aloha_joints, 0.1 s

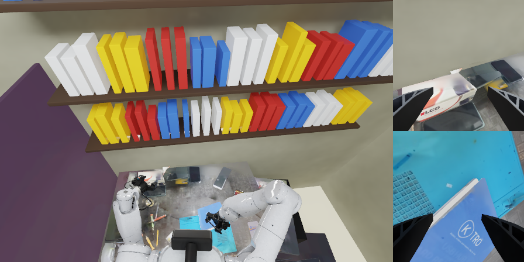R joints 19 -58 -70 -117 -2 -4 13, 264 -108 48, -8 34 -94, 29 91 30, 71. L joints 91 -84 -117 -117 27 53 -63, 469 301 196, 79 -24 -57, -26 -96 3, 90. Camera -51 -19 1253, 67 3 -74, 5 -100 0
[1.590, -1.464, -2.038, -2.051, 0.466, 0.928, -1.096, 1.00, 0.334, -1.016, -1.215, -2.049, -0.043, -0.071, 0.230, 0.79]

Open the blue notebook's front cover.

[1.590, -1.464, -2.038, -2.051, 0.466, 0.928, -1.096, 1.00, 0.416, -1.000, -1.206, -2.078, -0.007, -0.110, 0.265, 0.78]
